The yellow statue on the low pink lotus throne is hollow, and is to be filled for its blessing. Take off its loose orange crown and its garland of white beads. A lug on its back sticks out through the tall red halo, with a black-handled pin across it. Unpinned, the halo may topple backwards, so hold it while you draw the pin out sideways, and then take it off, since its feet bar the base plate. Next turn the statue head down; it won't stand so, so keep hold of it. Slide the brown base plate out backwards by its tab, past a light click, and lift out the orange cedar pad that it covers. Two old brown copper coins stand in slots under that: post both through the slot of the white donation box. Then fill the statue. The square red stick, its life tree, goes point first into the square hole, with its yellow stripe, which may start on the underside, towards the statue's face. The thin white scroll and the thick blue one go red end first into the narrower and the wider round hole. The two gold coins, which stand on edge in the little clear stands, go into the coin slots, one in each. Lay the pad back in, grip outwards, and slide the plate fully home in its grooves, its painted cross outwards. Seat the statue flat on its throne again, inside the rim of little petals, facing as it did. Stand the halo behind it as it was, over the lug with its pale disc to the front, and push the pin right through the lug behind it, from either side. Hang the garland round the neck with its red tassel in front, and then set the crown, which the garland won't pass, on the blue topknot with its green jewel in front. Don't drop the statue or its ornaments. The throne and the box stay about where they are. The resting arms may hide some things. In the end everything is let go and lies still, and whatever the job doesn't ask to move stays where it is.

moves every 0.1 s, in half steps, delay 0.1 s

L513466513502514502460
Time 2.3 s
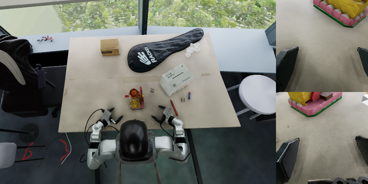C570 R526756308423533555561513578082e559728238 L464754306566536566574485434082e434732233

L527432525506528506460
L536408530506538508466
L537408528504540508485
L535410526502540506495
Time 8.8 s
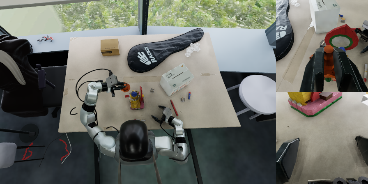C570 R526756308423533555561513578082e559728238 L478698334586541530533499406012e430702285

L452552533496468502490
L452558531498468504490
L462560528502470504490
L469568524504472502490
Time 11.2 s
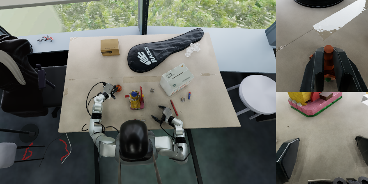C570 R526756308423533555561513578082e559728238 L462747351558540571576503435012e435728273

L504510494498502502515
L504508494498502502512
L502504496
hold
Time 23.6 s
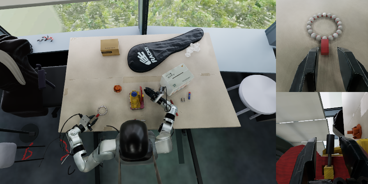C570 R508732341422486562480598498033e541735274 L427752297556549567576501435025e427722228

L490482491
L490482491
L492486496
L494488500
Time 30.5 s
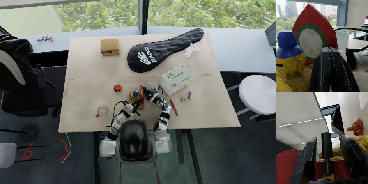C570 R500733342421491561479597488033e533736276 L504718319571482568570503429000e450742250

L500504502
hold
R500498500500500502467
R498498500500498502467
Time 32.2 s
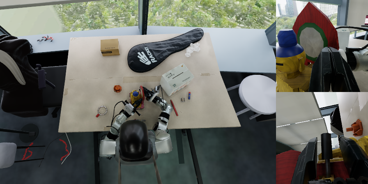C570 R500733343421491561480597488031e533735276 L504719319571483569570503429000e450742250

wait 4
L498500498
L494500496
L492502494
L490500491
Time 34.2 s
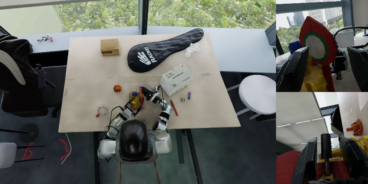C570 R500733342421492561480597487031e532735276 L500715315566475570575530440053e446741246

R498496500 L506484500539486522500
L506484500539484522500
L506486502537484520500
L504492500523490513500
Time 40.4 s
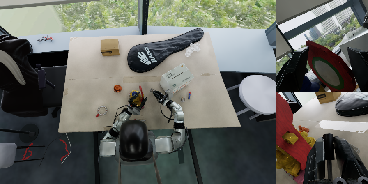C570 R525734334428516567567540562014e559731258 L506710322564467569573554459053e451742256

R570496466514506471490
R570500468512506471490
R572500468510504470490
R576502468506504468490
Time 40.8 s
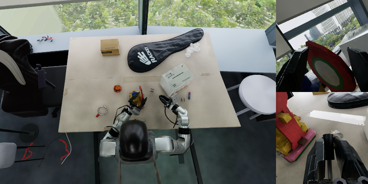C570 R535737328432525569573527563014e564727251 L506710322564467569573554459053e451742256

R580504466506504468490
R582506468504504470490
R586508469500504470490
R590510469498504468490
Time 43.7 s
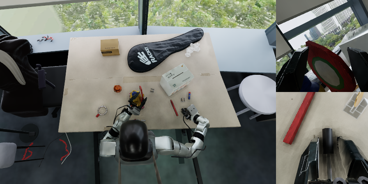C570 R576759310453566558578501563026e571716246 L506710322564467569573554459053e451742256

R517450479
R515446483
R511462491
R502478498
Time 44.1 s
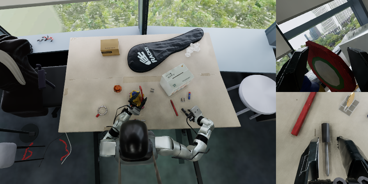C570 R579751306453566558578501563026e572713243 L506710322564467569573554459053e451742256

R498492502
R498496502
hold
hold
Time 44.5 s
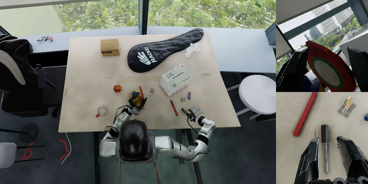C570 R579750306452566558578501563026e573712243 L506710322564467569573554459053e451742256

R465470510502486504540
R431442518502470508540
R407430523501460510529
R403434521501458510510
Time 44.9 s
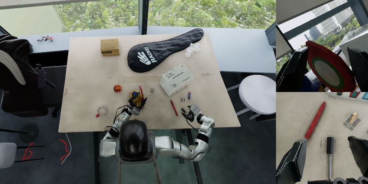C570 R570743309443564551568502573066e574710244 L506710322564467569573554459053e451742256

R409444519503460510500
R415456513502462508500
R437472509502472508500e507478524
R437476509500470506500e506476528
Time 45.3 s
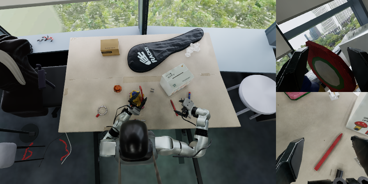C570 R554733312429560536547503588068e575706250 L506710322564467569573554459053e451742256

R431476512502466508500
R445482511502474506500
R443490509502472506500
R435490512502468504500
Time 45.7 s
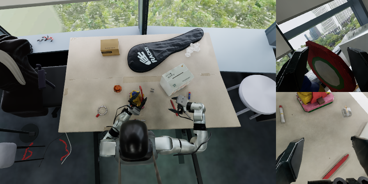C570 R545730314422558526534503594068e576703256 L506710322564467569573554459053e451742256

R445490513502474502500e498488540
R445500513498474502500e493490546
R437502519498472502500
R441500521500474504500
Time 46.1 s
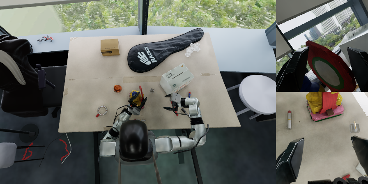C570 R532726317417555511513500599068e574703266 L506710322564467569573554459053e451742256

R445512519496476500500
R442512527498476498500
R436508533498474496500
R463510524498484494500e475494549
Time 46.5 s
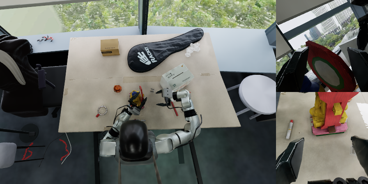C570 R522726321416554499498500600068e570705275 L506710322564467569573554459053e451742256

R471510520496490496500e480490539
R471504520498490498500
R463498524500490500500
R473500521502490498500
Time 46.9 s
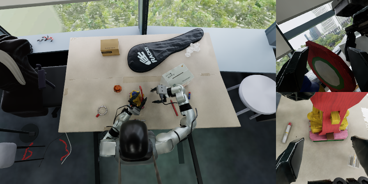C570 R517727324417555492492501600068e566705282 L506710322564467569573554459053e451742256

R479502517502494496500
R481498515502494498500
R481496515502494498500e487482519
R483496515502494498500e487480519
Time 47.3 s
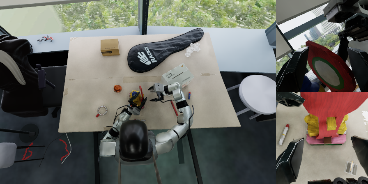C570 R514728327418556489488502599068e563705286 L506710322564467569573554459053e451742256

R483494511502494500500
R481496511
R483494509
R490492507
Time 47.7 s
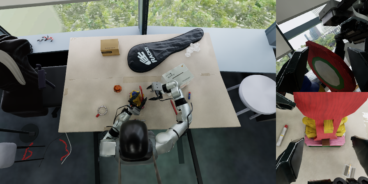C570 R512728328418556488487503599068e561703288 L506710322564467569573554459053e451742256

R494492506
R492492506
R492492506
R492492506
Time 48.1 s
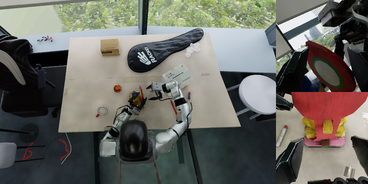C570 R511728328418556488486502599068e561703288 L506710322564467569573554459053e451742256

R496494504
hold
hold
hold
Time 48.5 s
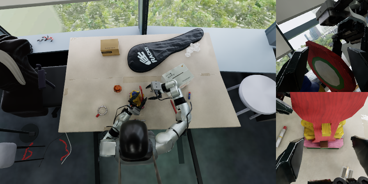C570 R511727328418556488486501599068e560703289 L506710322564467569573554459053e451742256

hold
R484512499500496500500
R474522499500494500500
R470526500500492500500
R476522499
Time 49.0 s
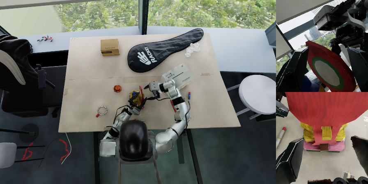C570 R507730328419556485483501598068e558704290 L506710322564467569573554459053e451742256

R480516499
R484514497
R484514495e502494500
R486514495e502494500
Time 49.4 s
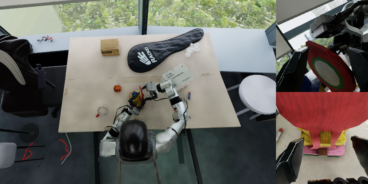C570 R504732328419557485482500598068e557705291 L506710322564467569573554459053e451742256

R490508493
R488506493
R484506495
R488506495
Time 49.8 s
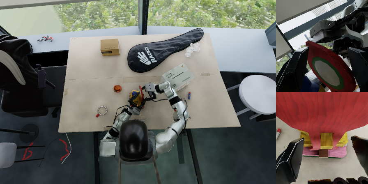C570 R502734328419557485482500598068e557705291 L506710322564467569573554459053e451742256

R494504496
R498502496
R498502496
hold
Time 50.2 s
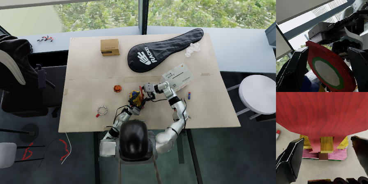C570 R501734328419557485482500598068e557705291 L506710322564467569573554459053e451742256

R500502498498502500460
R500502498500502500460
R500500500500500500460
R500500500500500500460
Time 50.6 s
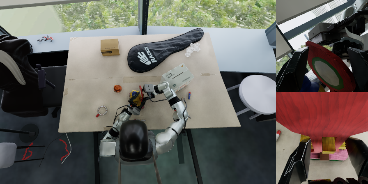C570 R501734327419557485482501598048e557705291 L506710322564467569573554459053e451742256

R502500500500500500460
R500500500500500500460
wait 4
L493506488
L485512477
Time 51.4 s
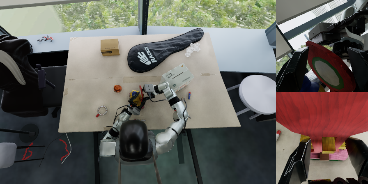C570 R501734327419557485482501598048e557705291 L506710322564467570573554458053e450742255

L482514469
L482508467
R506500502500502502490 L477476489496506492527
R512500503500504504490 L471444508489510485526
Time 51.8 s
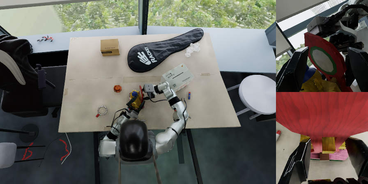C570 R501734327419557485482501598048e557705291 L502712317564468570573554458065e448741252

R516498503500504506490 L467428522481512481515
R522498505500506506490 L464432528473514479500
R526498505500504508490 L466436534469516476500
R520498505500504506490 L475460525475512483500
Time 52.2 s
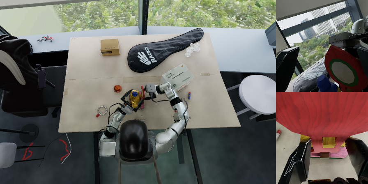C570 R504734328417553486484501599048e558706290 L497699322566467568575539446080e448740258

R522498505500502506490 L479474527473512484500
R528498506500502508490 L478476533467516484500
R532492508498512508490 L480478539463518482500
R530488508498524506490e531482476 L480494541457518484500
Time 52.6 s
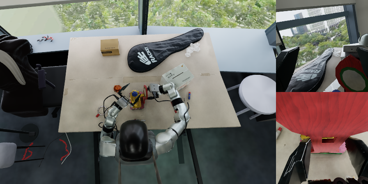C570 R510734329414550490489501599048e561705287 L493692328569473567572519434080e450737269

R524482505498536502490e544472464 L482510541455518486500
R514480501496540504490 L484514539455520486500
R506470470494518496490 L488522533459516488500
R503454450495496488490 L490524528464514490500
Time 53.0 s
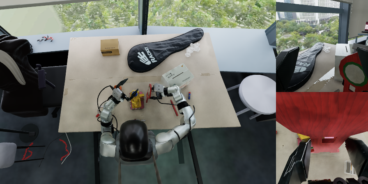C570 R514732328414552505508504600048e566701282 L490693334573482566567498426080e450734276

R502444434497482482490 L493524524468512492500
R500448428497476482490 L493526526468514492500
R498452424497472480490 L493528526466514492500
R495462440497474484490 L493526522470512494500
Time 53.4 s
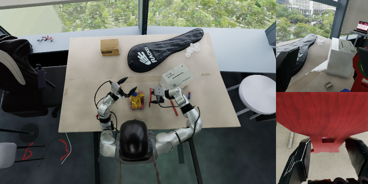C570 R515723317422562494496505600048e570693278 L489698338577491564561481423080e450731280

R493466438497472482490 L493530520468512494500
R492468431497468480490 L491536522464512494500
R495478452499476486490 L493524516472510494500
R490486455501474486490 L489528515470510494500
